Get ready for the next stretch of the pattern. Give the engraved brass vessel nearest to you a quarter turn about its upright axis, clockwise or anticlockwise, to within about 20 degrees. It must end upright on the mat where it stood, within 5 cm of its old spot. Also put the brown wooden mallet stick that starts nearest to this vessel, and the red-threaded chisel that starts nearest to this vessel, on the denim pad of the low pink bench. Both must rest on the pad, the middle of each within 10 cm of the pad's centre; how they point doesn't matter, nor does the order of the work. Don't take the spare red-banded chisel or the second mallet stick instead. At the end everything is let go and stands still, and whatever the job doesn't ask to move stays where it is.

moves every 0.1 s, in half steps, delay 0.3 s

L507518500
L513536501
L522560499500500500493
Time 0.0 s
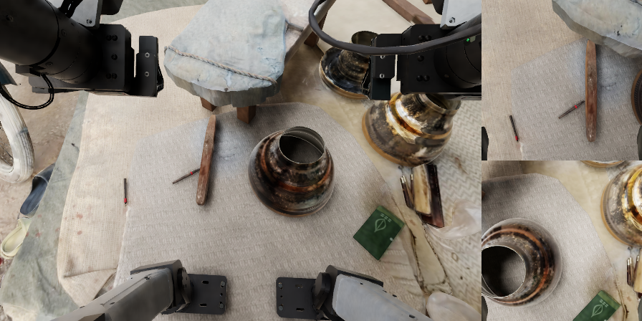C564 R549566304502589546600499497098 L453565309503587549600500494098

L526568495503500499493
L529574492
L520546491
L518550490503496499480
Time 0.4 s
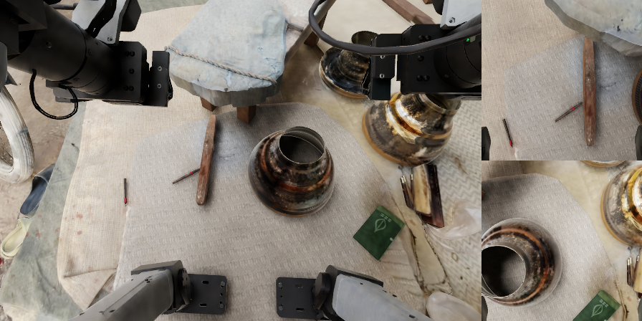C564 R549566304502589546600499497098 L455573310504588548600500492094

L519556495507496500480
L525574490504498500491
L518556490
L516558489504496500481
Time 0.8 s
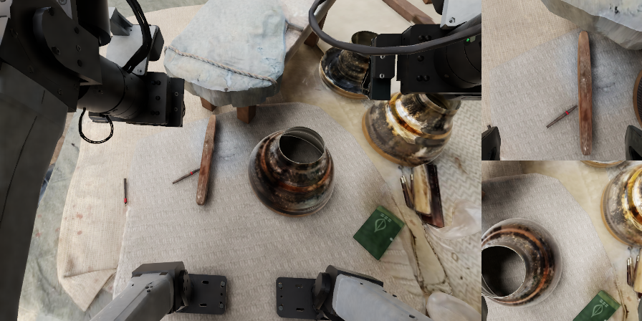C564 R549566304502589546600499497098 L458581310504587549600499492082

L519562493510496499481
L522576488508498498490
L515558488
L513556489503498499492
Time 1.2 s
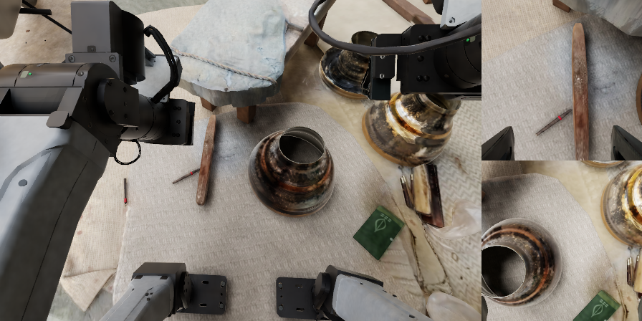C564 R549566304502589546600499497098 L463594310505586551600500491059

L515550495507498500492
L515552491
L511546490
L509536494504496500500
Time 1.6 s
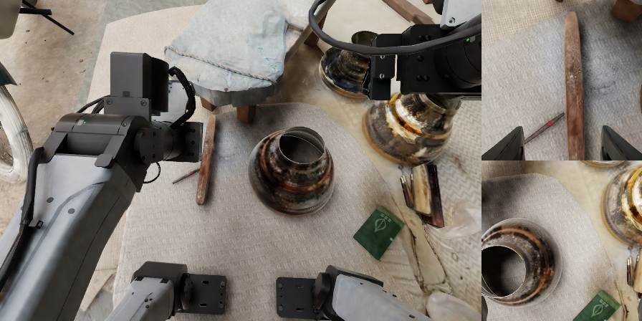C564 R549566304502589546600499497098 L466605308506585553600499491049

L506524494504496500500
L505518496
L504514498
L504514498
